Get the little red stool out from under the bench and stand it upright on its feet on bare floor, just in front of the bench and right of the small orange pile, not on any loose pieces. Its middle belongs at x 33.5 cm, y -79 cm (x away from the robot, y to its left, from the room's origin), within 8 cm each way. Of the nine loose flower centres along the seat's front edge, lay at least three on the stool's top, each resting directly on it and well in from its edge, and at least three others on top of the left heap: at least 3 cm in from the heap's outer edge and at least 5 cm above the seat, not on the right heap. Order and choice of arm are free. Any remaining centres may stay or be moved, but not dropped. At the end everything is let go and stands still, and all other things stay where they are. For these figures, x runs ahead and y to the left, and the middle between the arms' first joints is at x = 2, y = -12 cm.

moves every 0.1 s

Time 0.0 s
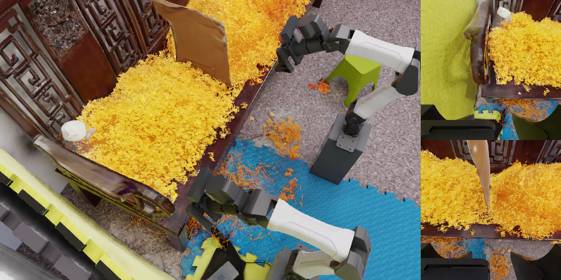C559 R565751485432565534544499590074 L494753345432566533544500590073

R502513501
R503526502500499500500
R505541503500498499500
R507550503499497498500
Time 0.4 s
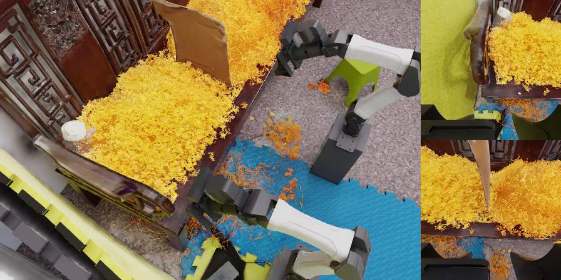C559 R566759485432566534543498590074 L494753345432566533544500590073

R505549505499496500500
R502533504500497502500
R500530504501496503500
R499530504502496504500
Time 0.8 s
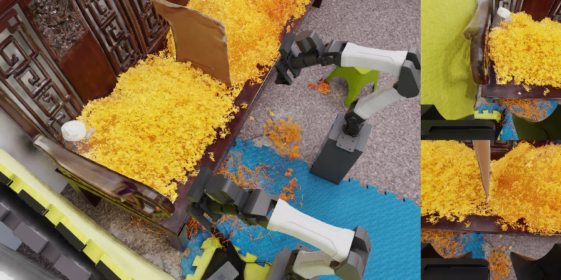C559 R568772486433567532542499591074 L494753345432566533544500590073

R502540504501496503500
R503535503500497501500
R502535503501496501500
R500536505501496502500
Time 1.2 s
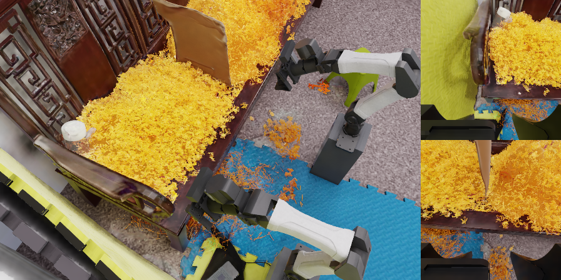C559 R569782487431566531540499592074 L494753345432566533544500590073

R502546504500496501500
R504540502499497500500
R503539502500496501500
R501537504501496502500
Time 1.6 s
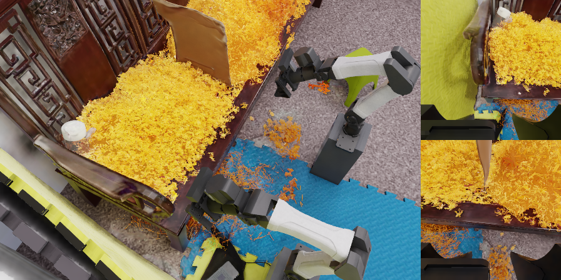C559 R570795488431566528538499593074 L494753345432566533544500590073

R502544505501496502500
R504537503500497501500
R503536503500496502500
R501534505501496503500
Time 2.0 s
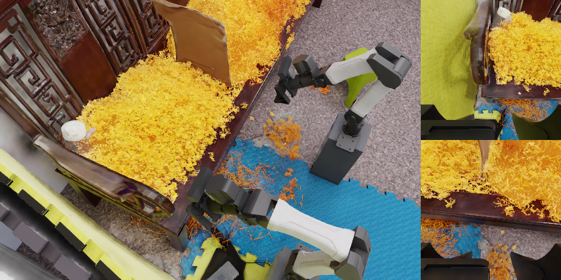C559 R571807489431567526536500593074 L494753345432566533544500590073

R502541506501496503500
R504534502501496501500
R503533503502495504500
R500531506503494507500
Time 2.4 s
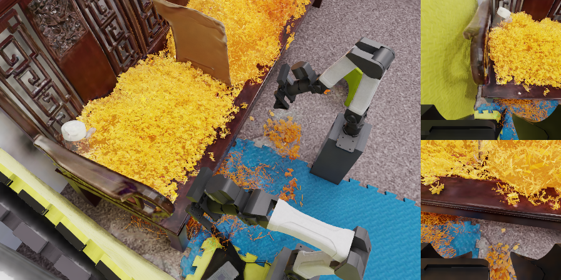C559 R573819491430567524533501594074 L494753345432566533544500590073

R501539508503494508500
R502530503503494506500
R499526504504493508500
R495524508506493510500
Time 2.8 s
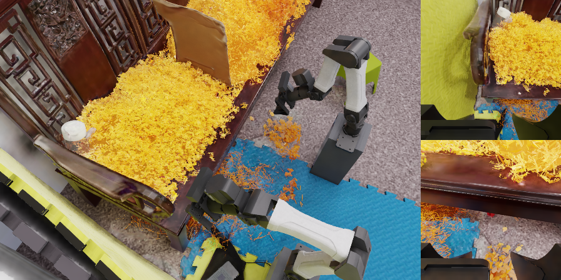C559 R574832492427565521529502596074 L494753345432566533544500590073

R498533510505493510500
R499525507504494508500
R494520510505493509500
R491520514507492511500
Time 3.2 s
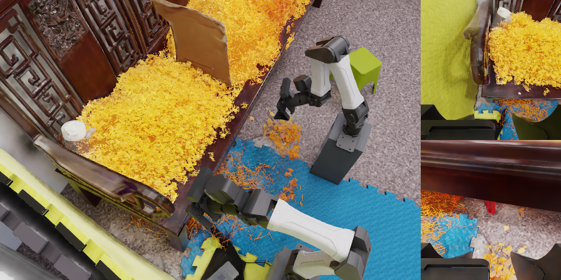C559 R576844494423561518525503597074 L494753345432566533544500590073

R494531514506492510500
R500526506504494507500
R501525503503493507500
R498523504504493508500
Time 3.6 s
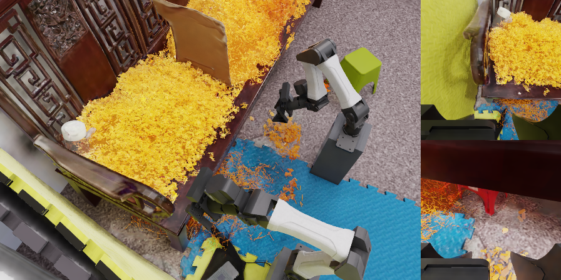C559 R575855497419556516521502598074 L494753345432566533544500590073

R499527506503493507500
R503523500502494505500
R503517497501494504500
R502514497501495503500
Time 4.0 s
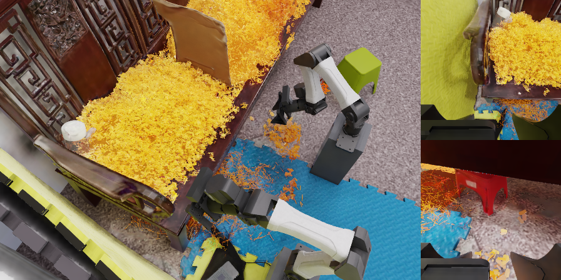C559 R575862500415551514517500599074 L494753345432566533544500590073

R503515497500496503500
R504514495499497502500
R506513494499497501500
R505510493498497501500
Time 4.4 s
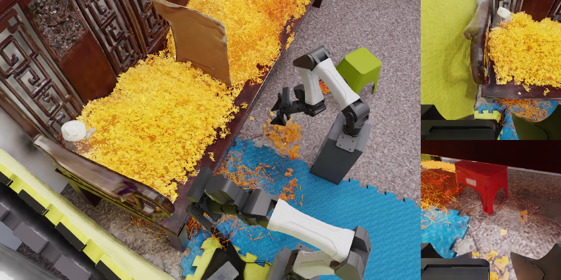C559 R575866501414549513515499599074 L494753345432566533544500590073

R505510494499497501500
R505511493
R506513492
R506511491497498500500
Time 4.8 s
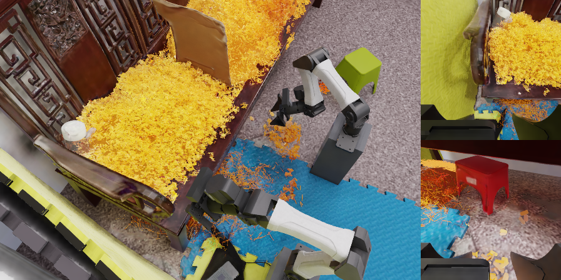C559 R574868501413548512513499599074 L494753345432566533544500590073

R506507492
R506505493
R506505492
R505505491
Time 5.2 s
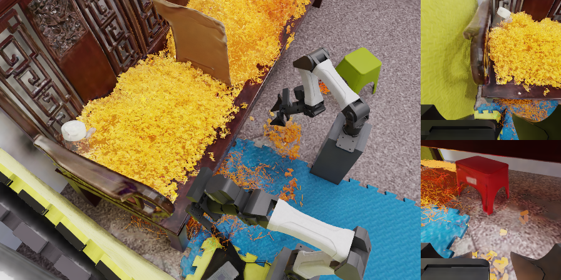C559 R575868502413547512513499599074 L494753345432566533544500590073

R506505491
R506505492
R504503495
R502502497
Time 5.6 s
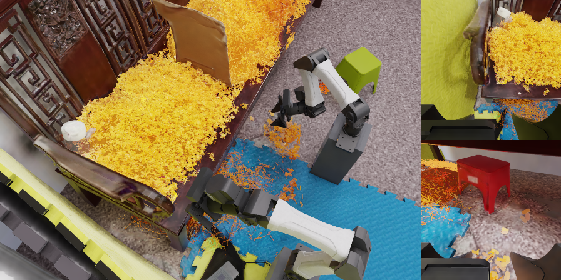C559 R575869501413547511512500599074 L494753345432566533544500590073

R501501497
R501501498
R501501498
R501501498
R501501498
R501501498
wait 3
R495503502500502499500
R490506503499504498500
R481511507499507497500
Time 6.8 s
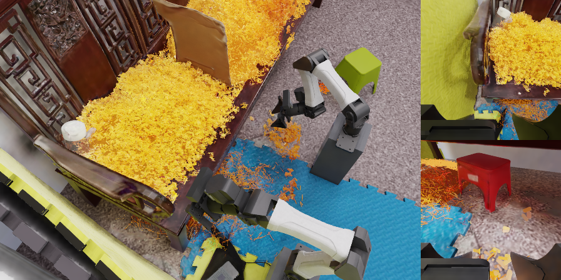C559 R575870500413549511513501599074 L494753345432566533544500590073

R474514510499510496500
R470515513499513496500
R472516513499517496500
R474516511498519496500
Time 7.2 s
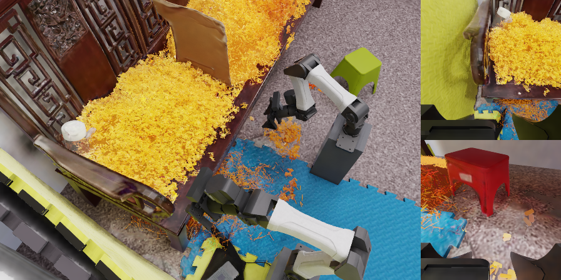C559 R565875501416551517520501598074 L494753345432566533544500590073

R476516509499520497500
R476514509500520498500
R475513509501520499500
R475510508502520501500
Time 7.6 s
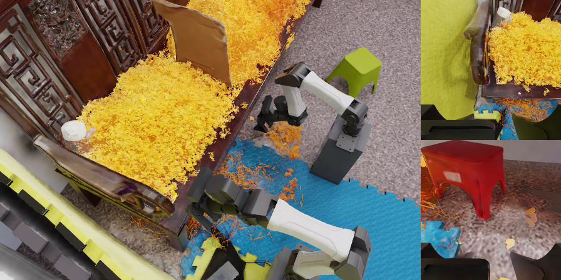C559 R557880501420553529534499594074 L494753345432566533544500590073

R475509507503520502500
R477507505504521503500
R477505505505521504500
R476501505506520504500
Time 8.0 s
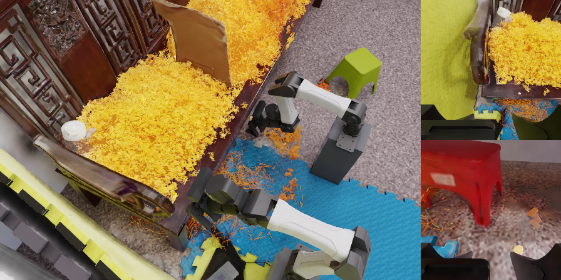C559 R549884500425551541546496589074 L494753345432566533544500590073

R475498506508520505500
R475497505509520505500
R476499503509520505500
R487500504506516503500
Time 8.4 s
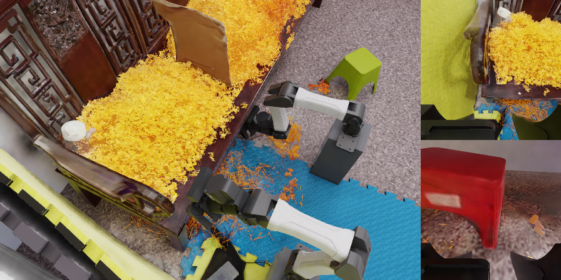C559 R539883498429543556558491581074 L494753345432566533544500590073

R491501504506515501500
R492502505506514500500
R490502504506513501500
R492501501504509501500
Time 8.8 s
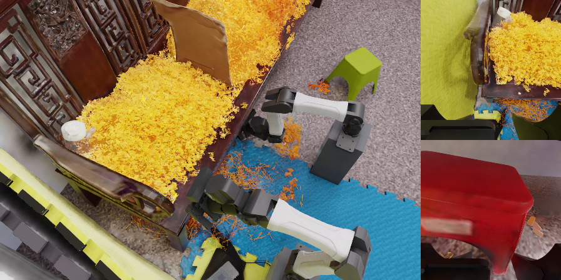C559 R535884499435539565566487574074 L494753345432566533544500590073

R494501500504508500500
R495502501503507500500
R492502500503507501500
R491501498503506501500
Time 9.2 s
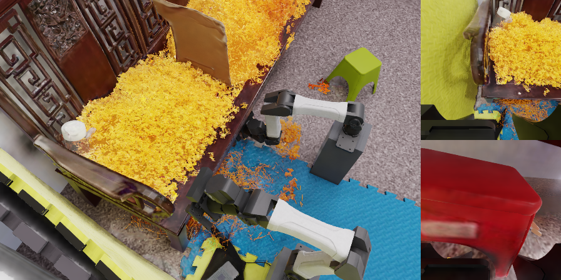C559 R534885500439537570570483569074 L494753345432566533544500590073

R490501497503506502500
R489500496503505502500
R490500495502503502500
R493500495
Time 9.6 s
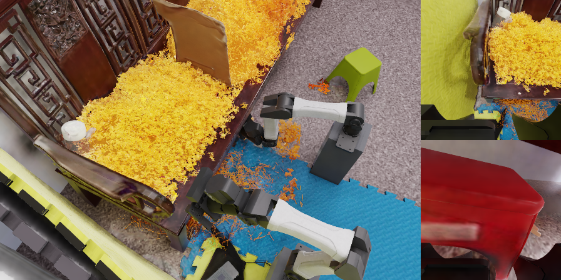C559 R532885500442534574573481566074 L494753345432566533544500590073

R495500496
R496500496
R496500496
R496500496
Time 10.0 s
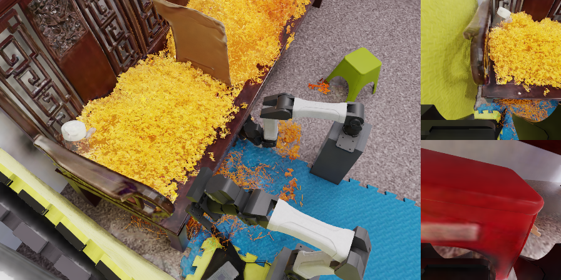C559 R532885500443533575574481565074 L494753345432566533544500590073

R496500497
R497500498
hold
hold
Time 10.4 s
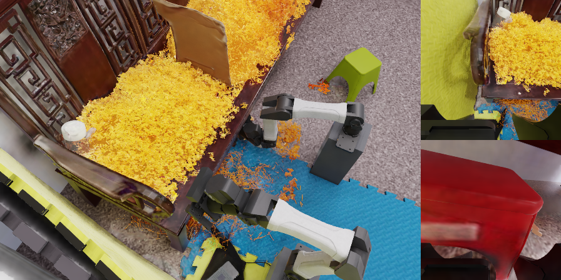C559 R531885499442533575574482565074 L494753345432566533544500590073

hold
R504501504499498500500
R508503508
R511503512500497500495
R514503515500496500495
R514502515501497500500
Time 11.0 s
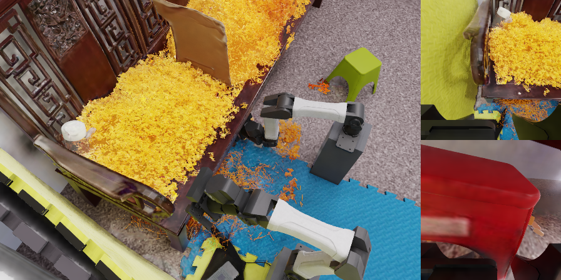C559 R533887500440535572572483568068 L494753345432566533544500590073

R511499513501497500500
R506495509502498501490
R503493507502499502490
R502492507503500502500
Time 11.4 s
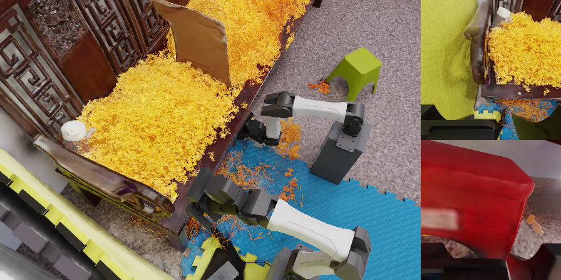C559 R534888501438536570569483570059 L494753345432566533544500590073

R503492508503501502500
R503493508503501501500
R504493508503501501500
R504494507
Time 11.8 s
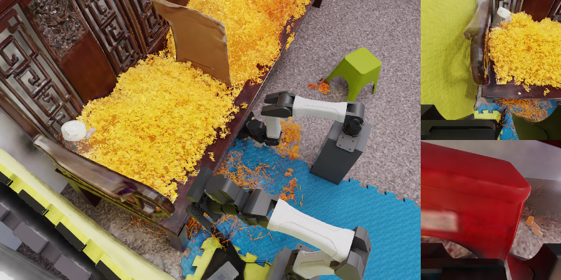C559 R534887502438535570569483570059 L494753345432566533544500590073

R503496506
R500496504501501501491
R499498501500501501491
hold
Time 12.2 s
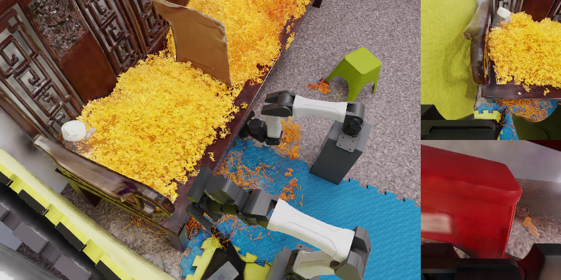C559 R535886503438534571570482569049 L494753345432566533544500590073

hold
hold
hold
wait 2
R499499500500500500493
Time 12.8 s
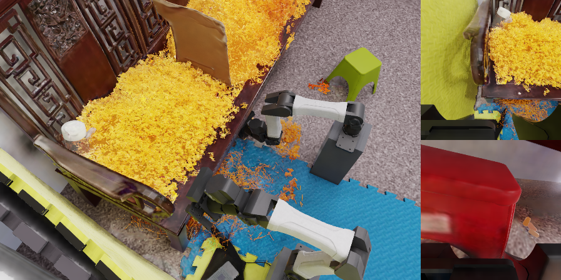C559 R535886503438534571570482569047 L494753345432566533544500590073

R499499500500500500493
hold
hold
hold
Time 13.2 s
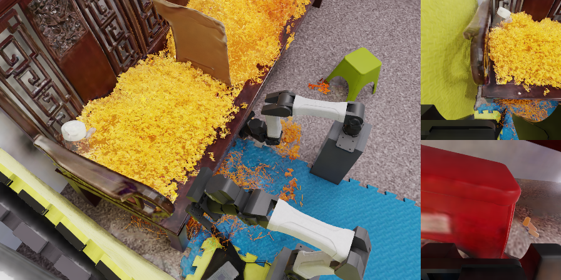C559 R535886503438534571570482569042 L494753345432566533544500590073

hold
hold
hold
R499500500500500500460
R499499500500500500460
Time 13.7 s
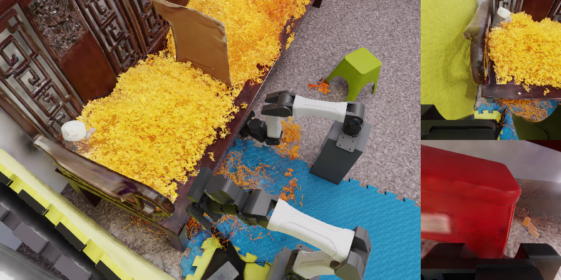C559 R535886503439534572571482568024 L494753345432566533544500590073

R499500500500500500472
R498500499500499500482
R498500499500498500482
R498500499500498500482
R498492499501498501490
R498483499503498503490
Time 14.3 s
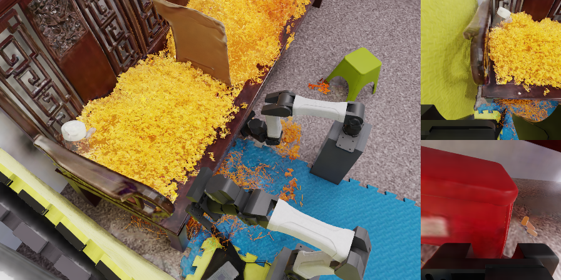C559 R536886503439534572571483568019 L494753345432566533544500590073

R498481500504498503490
R495478502504499504490
R491480503504499505490
R490481504504499505490
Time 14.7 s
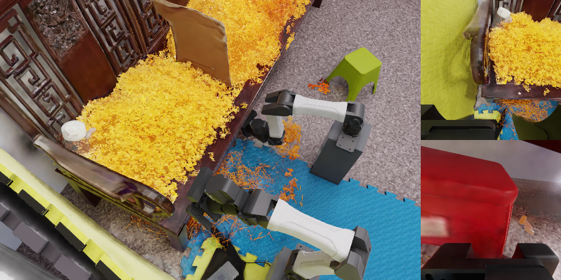C559 R538885502439534571570481569019 L494753345432566533544500590073

R489482505504499505490
R489482505503500505490
R489483504503500506490
R489483504503500506490
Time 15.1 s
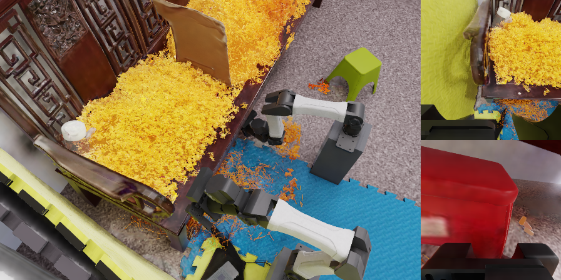C559 R538885503439534572570480569019 L494753345432566533544500590073

R489484504503500506490
R490485504502500506490
R490486503501500506490
R491487503501501506490
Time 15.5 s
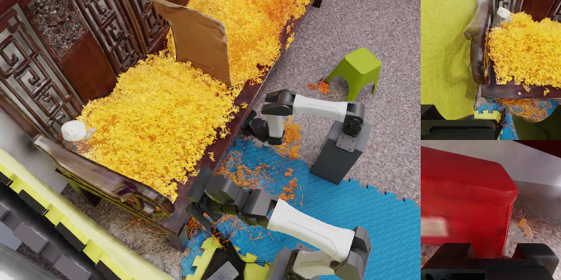C559 R537884503438533571569479569019 L494753345432566533544500590073

R492488502501501506490
R494491502500501505490
R496493502500501505490
R497495502500501504490
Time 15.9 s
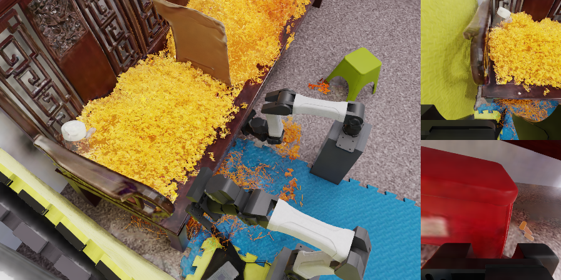C559 R536882503438532571569480569019 L494753345432566533544500590073

R497495501500501504490
R497495501500501503490
R497495501501501503490
R498495502
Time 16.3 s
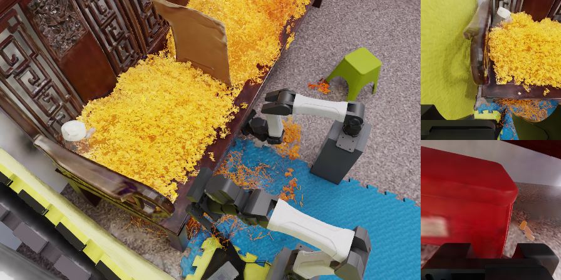C559 R536882503438532571570481569019 L494753345432566533544500590073

R498495502
R498495502
R498495501
R497495501
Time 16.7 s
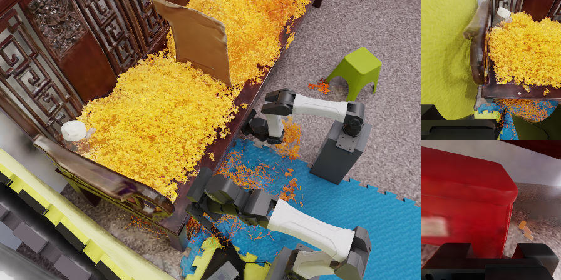C559 R536882503438531572570481569019 L494753345432566533544500590073

R497495501
R497496501
R497496501
R503494502500504502490
R510493503500508502490
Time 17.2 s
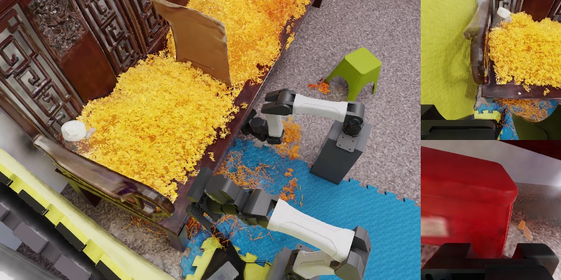C559 R537882504439531573572481567019 L494753345432566533544500590073

R524492506500515502490
R535491507500521501490
R544492510500524501490
R548493512500525501490
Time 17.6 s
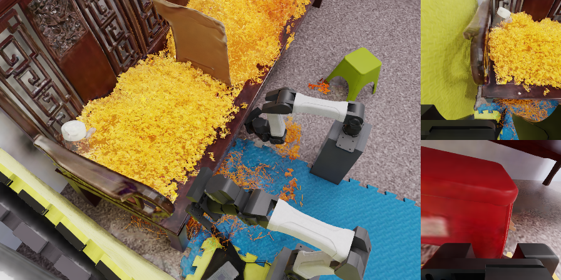C559 R546880506453531583582481553019 L494753345432566533544500590073

R538495511500520501490
R539495513501519501490
R542495515501519501490
R543495515501518500490
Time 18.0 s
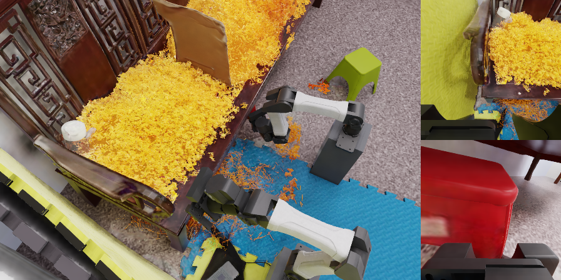C559 R556878508467530590590481539019 L494753345432566533544500590073

R547493518501520500490
R548491519501521500490
R544490518501520500490
R546491518501521500490
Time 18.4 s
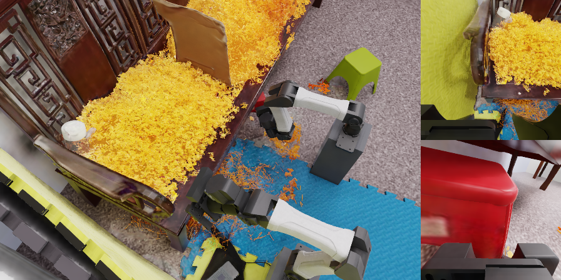C559 R567875514484529594596483521019 L494753345432566533544500590073

R550493517500522499490
R548497513499519497490
R553502510497521494490
R557507508496522492490
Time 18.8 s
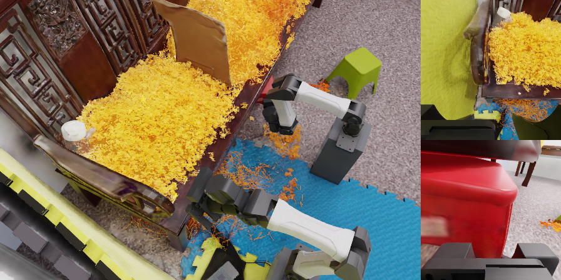C559 R576870521500525597600491503019 L494753345432566533544500590073

R553510503494519490490
R561515499492520487490
R569519495491523484490
R563518492491520484490
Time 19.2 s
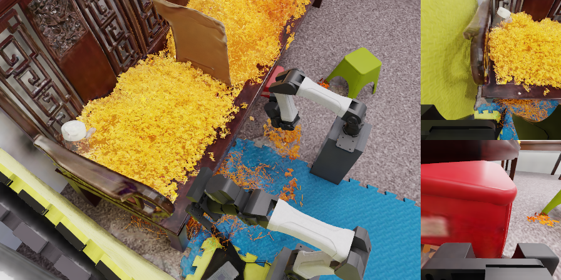C559 R585869525515526595599496485019 L494753345432566533544500590073

R568517491491522483490
R571516489490523484490
R565515487490520483490
R570515486490522483490
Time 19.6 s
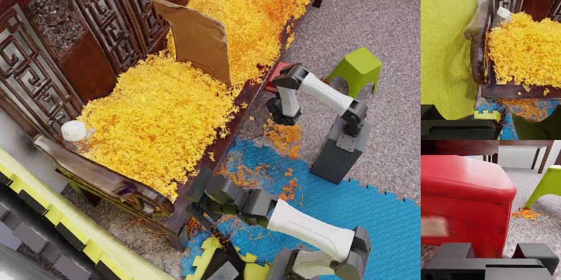C559 R596870527531529591595498468019 L494753345432566533544500590073

R574515483490524483490
R567513482490520483490
R571512482489522483490
R570511480489522483490
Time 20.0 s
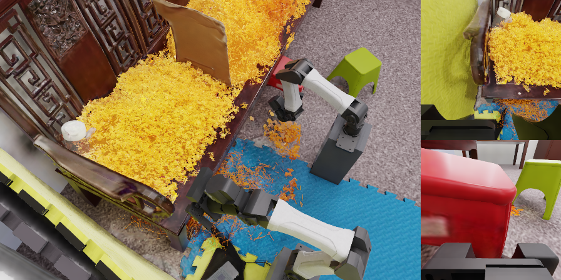C559 R608873528547531583587499450019 L494753345432566533544500590073

R562509480489519483490
R558514478488516483490
R553517475486513483490
R548519474486511483490
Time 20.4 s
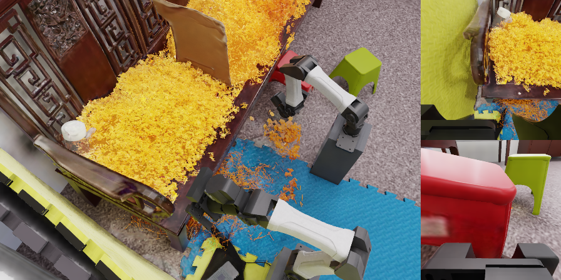C559 R615875531558532575578504438019 L494753345432566533544500590073

R545523470484508482490
R544527464482505480490
R543528461481503480490
R543527460481503480490
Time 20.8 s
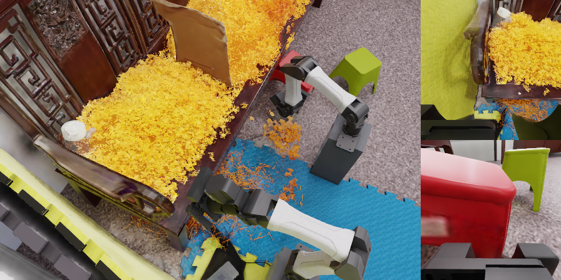C559 R616878533560533573576505435019 L494753345432566533544500590073

R542524461481502480490
R540523463482502481490
R539523464482502481490
R538522465482502481490
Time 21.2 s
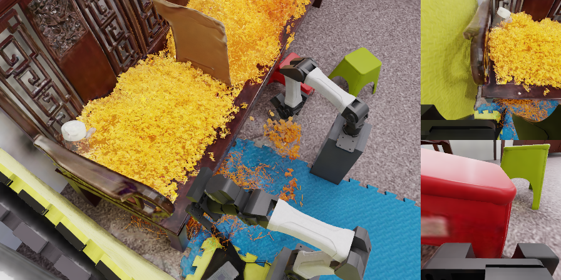C559 R616881532560533573576504435019 L494753345432566533544500590073

R538520465482502481490
R538519464482502481490
R539518463482502481490
R540518462482502480490
